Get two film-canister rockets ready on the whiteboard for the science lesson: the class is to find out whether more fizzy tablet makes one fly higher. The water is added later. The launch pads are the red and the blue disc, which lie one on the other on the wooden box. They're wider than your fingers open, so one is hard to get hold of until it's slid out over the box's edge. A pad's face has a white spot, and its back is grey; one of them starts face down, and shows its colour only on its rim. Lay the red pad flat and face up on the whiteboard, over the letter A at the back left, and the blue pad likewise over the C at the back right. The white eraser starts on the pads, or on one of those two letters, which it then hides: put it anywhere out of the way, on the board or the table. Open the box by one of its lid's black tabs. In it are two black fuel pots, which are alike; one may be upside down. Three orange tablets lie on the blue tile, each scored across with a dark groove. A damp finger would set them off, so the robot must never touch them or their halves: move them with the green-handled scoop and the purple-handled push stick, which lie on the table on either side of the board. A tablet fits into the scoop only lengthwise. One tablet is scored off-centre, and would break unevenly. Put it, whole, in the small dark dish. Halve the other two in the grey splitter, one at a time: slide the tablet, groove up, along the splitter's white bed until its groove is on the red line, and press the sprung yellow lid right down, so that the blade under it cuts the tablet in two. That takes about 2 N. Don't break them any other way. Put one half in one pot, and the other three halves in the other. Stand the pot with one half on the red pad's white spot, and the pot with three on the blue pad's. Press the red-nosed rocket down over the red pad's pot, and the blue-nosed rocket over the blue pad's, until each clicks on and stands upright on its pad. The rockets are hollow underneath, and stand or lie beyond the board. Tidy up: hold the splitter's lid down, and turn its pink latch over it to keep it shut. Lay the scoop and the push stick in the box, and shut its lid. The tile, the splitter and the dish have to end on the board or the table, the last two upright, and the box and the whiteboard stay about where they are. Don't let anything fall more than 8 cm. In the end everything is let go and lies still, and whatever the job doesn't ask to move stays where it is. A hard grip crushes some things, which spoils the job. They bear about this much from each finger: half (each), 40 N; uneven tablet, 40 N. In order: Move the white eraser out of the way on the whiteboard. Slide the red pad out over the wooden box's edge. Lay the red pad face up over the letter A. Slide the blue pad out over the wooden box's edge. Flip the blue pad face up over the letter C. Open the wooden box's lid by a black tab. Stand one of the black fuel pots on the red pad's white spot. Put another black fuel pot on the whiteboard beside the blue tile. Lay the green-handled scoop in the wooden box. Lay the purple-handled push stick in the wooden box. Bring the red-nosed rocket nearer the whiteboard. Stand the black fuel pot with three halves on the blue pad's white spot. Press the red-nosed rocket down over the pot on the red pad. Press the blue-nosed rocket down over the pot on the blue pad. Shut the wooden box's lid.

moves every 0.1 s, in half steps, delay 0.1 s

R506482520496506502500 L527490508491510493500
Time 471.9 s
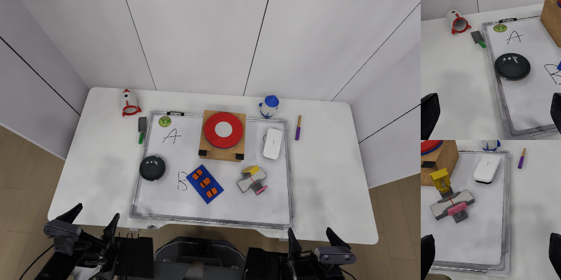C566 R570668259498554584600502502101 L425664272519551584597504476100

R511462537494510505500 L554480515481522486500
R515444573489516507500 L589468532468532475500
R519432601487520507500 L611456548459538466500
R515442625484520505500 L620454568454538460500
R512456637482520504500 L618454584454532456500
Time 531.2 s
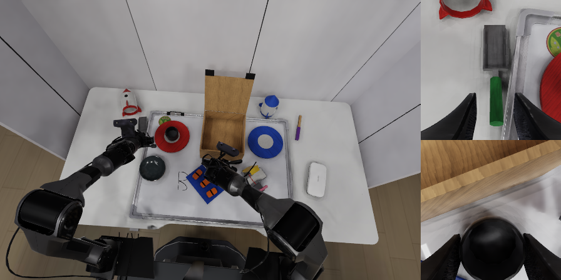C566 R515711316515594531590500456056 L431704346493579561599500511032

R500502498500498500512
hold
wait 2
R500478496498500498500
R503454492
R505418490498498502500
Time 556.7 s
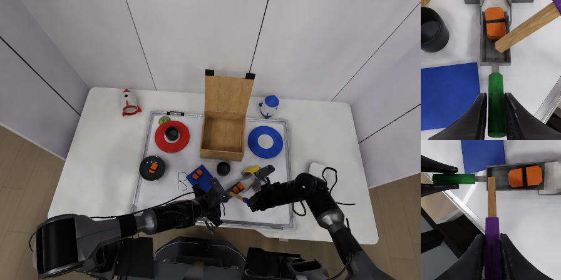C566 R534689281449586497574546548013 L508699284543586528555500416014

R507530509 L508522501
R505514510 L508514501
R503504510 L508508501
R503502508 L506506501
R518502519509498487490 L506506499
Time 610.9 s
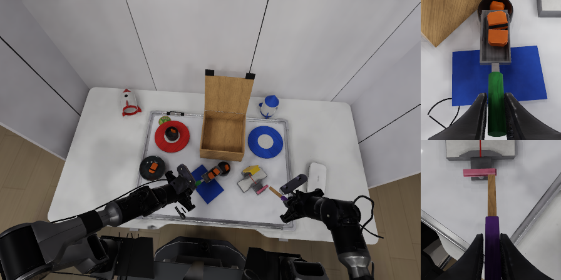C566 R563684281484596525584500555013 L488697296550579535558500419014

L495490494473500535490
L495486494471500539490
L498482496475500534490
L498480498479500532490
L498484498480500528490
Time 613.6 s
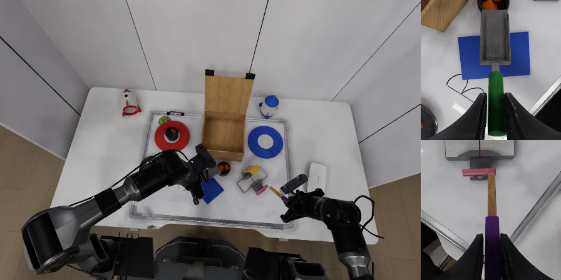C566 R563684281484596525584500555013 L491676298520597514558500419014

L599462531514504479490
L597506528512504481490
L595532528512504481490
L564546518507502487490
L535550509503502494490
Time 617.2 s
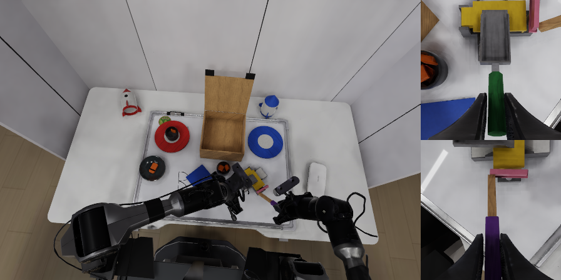C566 R556690278471594516582516554013 L521693291535591521555499417014

R494498519 L496504500
R496496520 L496504500
R498496522 L498504500
R500496522 L498504500
R504496522 L498504500
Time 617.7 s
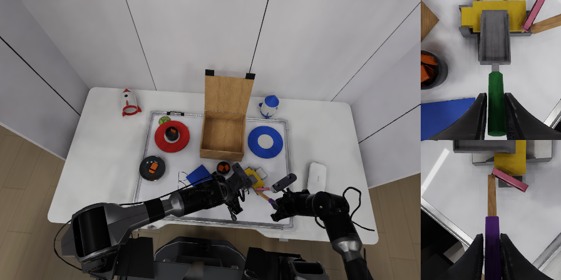C566 R555690280471595515582517555013 L521693291535591521555499417014

R506496522 L498504500
R508496521 L498504498
R510496521 L498504498
R510496519 L498504498
R507496515
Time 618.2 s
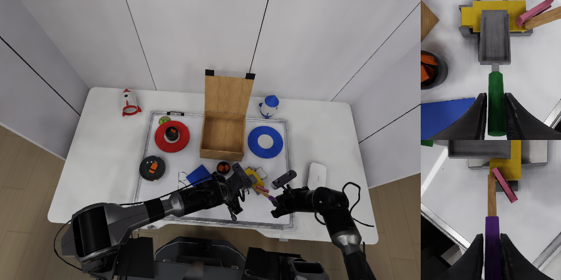C566 R555691282471595514582517554013 L521693291535591521555499417014

R505496512
R505496510
R494482501 L494488497
R481470490502502500490 L490472495498500504490
R479456488 L490460495
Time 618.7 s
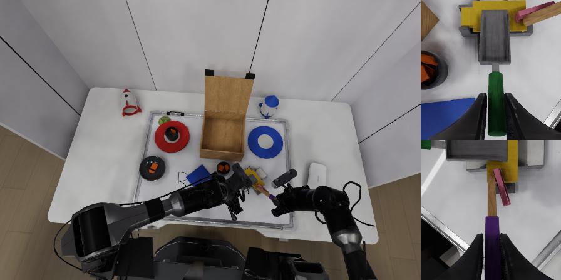C566 R555690283471594516582516554013 L521693291534592521555499417014

R481450486500500500490 L492446497502500500490
R489466485 L498452496
R495484484 L504456498503500492490
R499496486 L510460499503500490490
R499498486 L512462499503500490490
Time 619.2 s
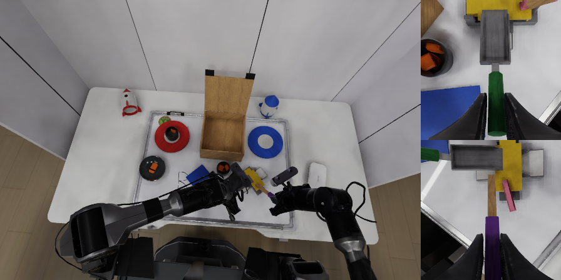C566 R553683283471594518583516553013 L518692290529594520556501417014

R499498488 L512462501503500490490
R499498488 L512462501503500490490
R499498490 L512466501503502490490
R499500494 L512474501503502492490
L508484499501502494490
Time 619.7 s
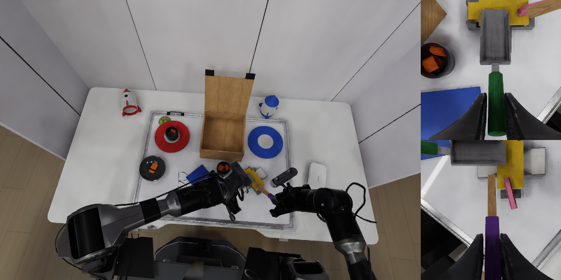C566 R552682282471594517583515554013 L518688291531593521556500417014

L506492499
L504498500
L504500500
hold
hold
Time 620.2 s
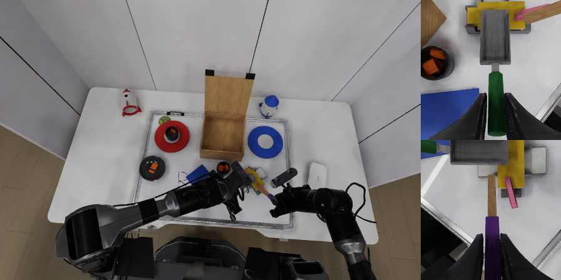C566 R552682282471594517583515554013 L519687290532592521556499417014

hold
hold
hold
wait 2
L493482511500492502490
L486462521502486502490
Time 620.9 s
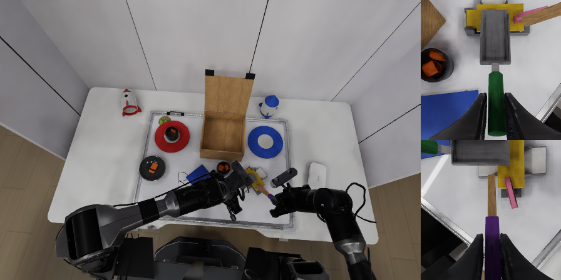C566 R552682282471594517583515554013 L519687290533592521555499417014

L477438554504468500490
L467424581506454497490
L458442612508438497490
L451468631508430497490
L448504639508424497490
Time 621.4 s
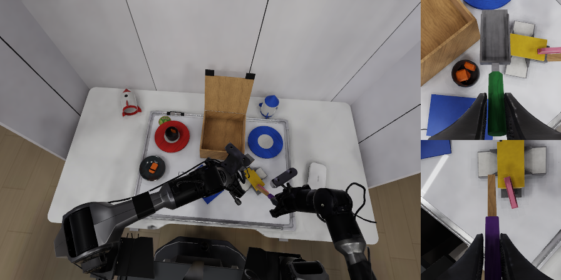C566 R552682282471594517583515554013 L517674303531589532574499433014

L446530639506424497490
L446544633506426499490
L447546631506428499490
L461554606506444499490
L469564581504458500490
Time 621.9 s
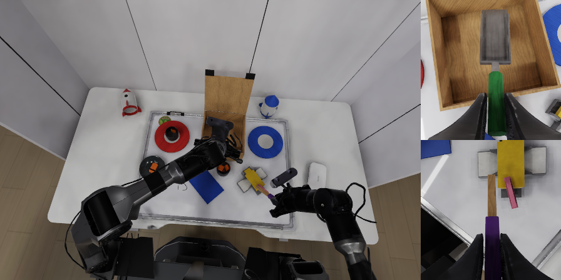C566 R552682282471594517583515554013 L509679329515586548597497476014

L480572546502476502490
L492574527502488502490
L493570513500494504490
L489568507499496506490
L486548505501498506490
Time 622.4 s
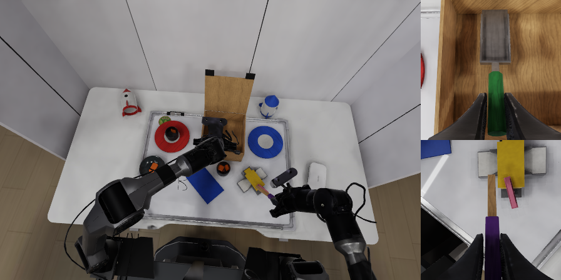C566 R552682282471594517583515554013 L507692336508586550599497489014

L488528505
L489514507
L491510507
L490510505
L488510505
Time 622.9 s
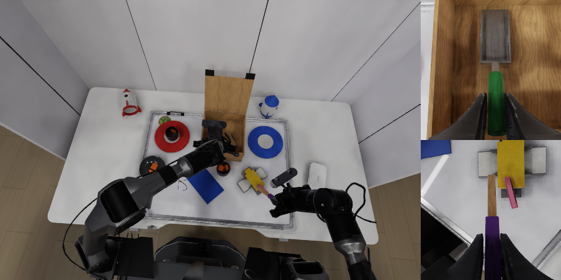C566 R552682282471594517583515554013 L506695337508586551599497489014

L490510505
L492510503
L496506500
hold
hold
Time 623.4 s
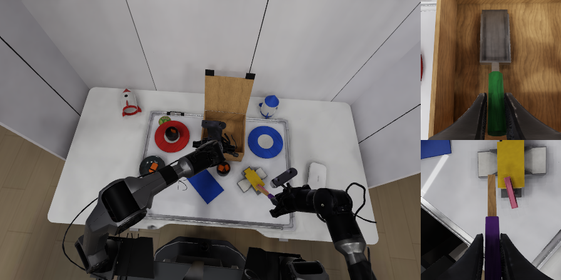C566 R552682282471594517583515554013 L506696337506586551599499489014

hold
R492488523504510500490 L498500500498498500521
R482476546510520499490 L498500500498498500521
R465456579516532499490 L498500500500500500516
R453444609522540498490
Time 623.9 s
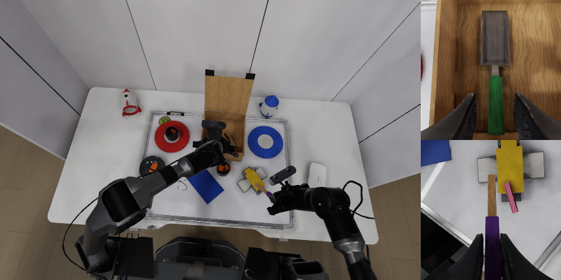C566 R550680285473594520586514550013 L506696337506586551599499490033

R445442625526544498490 L496476500498498502500
R439444632528546500490 L492454501
R436460636528546500490 L481428510496498502500
R432474639528546502490 L467412517494496503500
R432500637528544502490 L443422537492494499540
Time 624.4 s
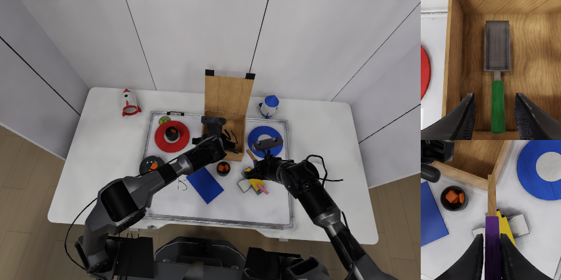C566 R538671309485590541597505524013 L504690338505586550600500491034

R431520633526542502490 L424440553492492497540
R431534627524540500490 L404470567490490497537
R432542620524538500490 L392488572488488497518
R443552599520528500490 L385494566488488495506
R453560578516520503490 L383496563489488493500
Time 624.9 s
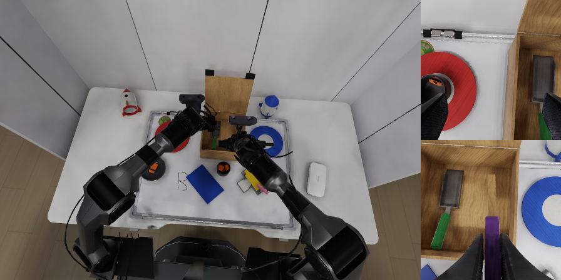C566 R525679334502583555600501496013 L486682351501590544600499500085

R470566549510510503490 L380494555491488493500
R480568528506502503490 L380492551491488491500
R491562513504500502490 L377492545493488491500
R496562504502498500490 L375494541495488488500
R498540502 L373490535497488488500
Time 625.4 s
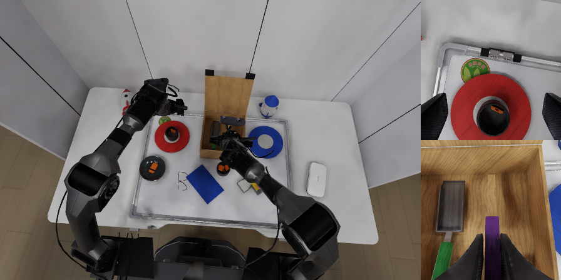C566 R520693341506581559599501489013 L458683364500593538599495512085

R496520502 L372490533499488488500
R494506505 L377498541501490488500
R494502503 L382504549503490488500
R496502502 L393520566505490490500
R496504502 L402538577505490490500
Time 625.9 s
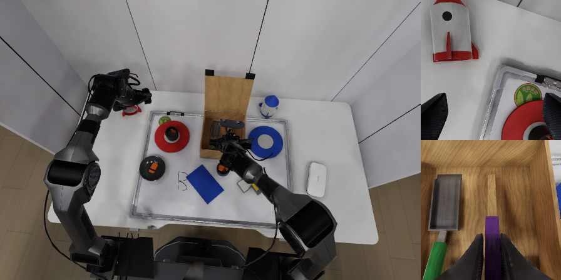C566 R520696341506581559599501489013 L430683372503593536596488523085

L421556579505494492500
L430566576505496493500
L451556561504496496500
L464544545504498496500
L484522527
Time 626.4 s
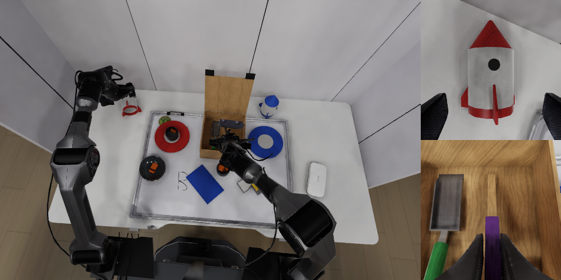C566 R520697341505580559599501490013 L413696386504593537594484530085

L497504514
L505496508
L507492505
L507494505
L507494505
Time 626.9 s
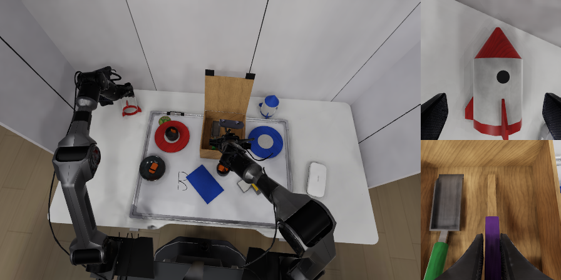C566 R520697341505580559599501490013 L411698387505593537594483530085

L505494506
L503494506
L502496504
hold
hold
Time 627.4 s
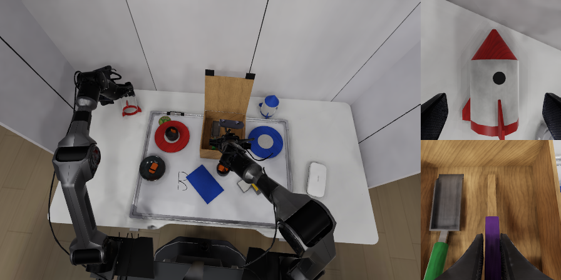C566 R520697341505580559599501490013 L412698388506592538594482529085

hold
hold
hold
R500498500500500500523 L501518508
R500500500500500498523 L502536518
R500500500500500498516 L502554526
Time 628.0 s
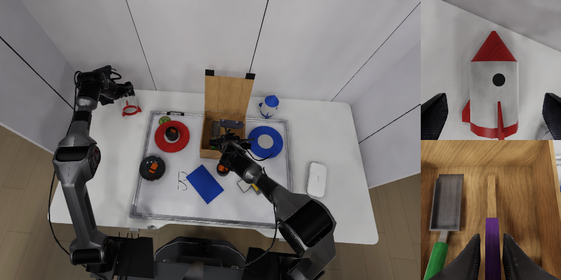C566 R520697341505580559599501490025 L412699389506592538594482529085

L503568530
R504476498498500498500 L502558524
R506454495 L504542518
R506426479498496498500 L505526512
R505406463498490500500 L505516512
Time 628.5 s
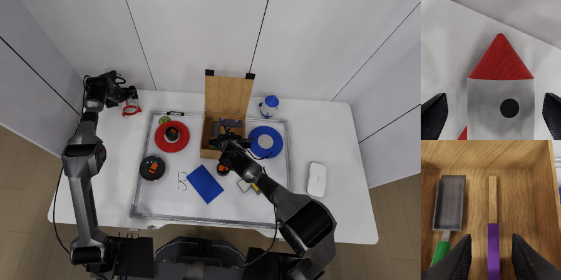C566 R520694341505581559600500491034 L411710393506593537594483530085

R508420429500478502529 L505510508
R509442401500468502529 L505506506
R506486383500456502515 L506502503500500500481
R496516382502448502500 L506502503500500500481
R474548410502442502500 L506502501500500500474
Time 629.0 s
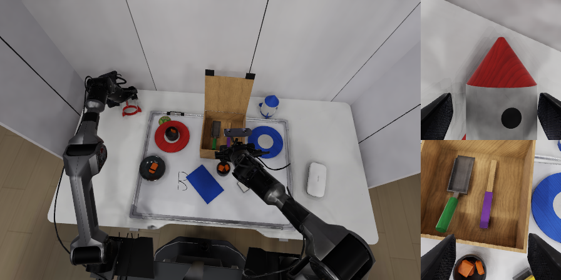C566 R523683324495581558600499510062 L411711394505592538594482530072

R458568435502442502500 L506504499500502500483
R459566466500454502500 L502504500500500500490
R466558481498468500500 L502504500498500500489
R479536494500482500500 L501482494498494500489
R490518497500492502500 L499462490496490498490
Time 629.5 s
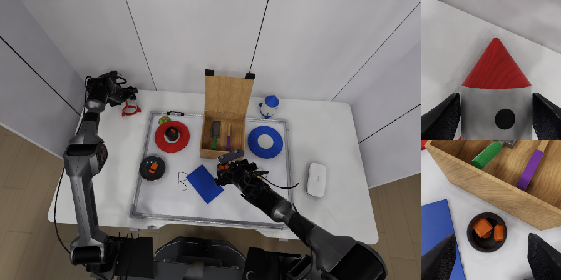C566 R517695313477582552591499541062 L412711394506592538594482530061

R496506500 L496464480494480499490
L494464474494474499490
L489474465494462501490
L488480455494454501490
L483484427494434501490
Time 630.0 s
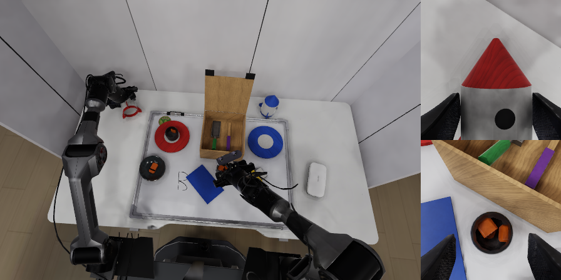C566 R516696312475582552590500544062 L412709389501594533587483546061

L482482405496416502490
L480482383502410504490
L481480371507410505490
L481482371510422505490
L481484375512430505490
